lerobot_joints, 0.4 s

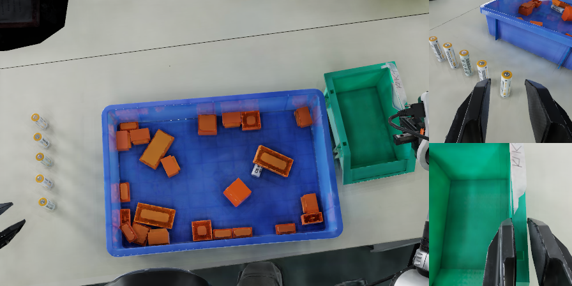R joints -18 -64 -18 16 28 54 42, 313 -378 76, 70 9 -71, 10 -99 -2, 11. L joints -4 92 -58 18 -90 -53 -63, 213 256 86, 55 -77 -33, -81 -58 0, 29. Camera 75 -42 932, 26 -2 -97, -9 -100 0
{"right_j1.pos": -17.8, "right_j2.pos": -63.6, "right_j3.pos": -18.2, "right_j4.pos": 16.3, "right_j5.pos": 28.0, "right_j6.pos": 53.9, "right_j7.pos": 42.3, "right_grip.pos": 14, "left_j1.pos": -3.8, "left_j2.pos": 92.3, "left_j3.pos": -57.5, "left_j4.pos": 18.2, "left_j5.pos": -90.2, "left_j6.pos": -53.3, "left_j7.pos": -63.4, "left_grip.pos": 35}

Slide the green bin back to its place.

{"right_j1.pos": -36.3, "right_j2.pos": -61.9, "right_j3.pos": -4.2, "right_j4.pos": 33.1, "right_j5.pos": 21.8, "right_j6.pos": 48.4, "right_j7.pos": 45.1, "right_grip.pos": 0, "left_j1.pos": -3.8, "left_j2.pos": 92.3, "left_j3.pos": -57.5, "left_j4.pos": 18.2, "left_j5.pos": -90.2, "left_j6.pos": -53.3, "left_j7.pos": -63.4, "left_grip.pos": 36}
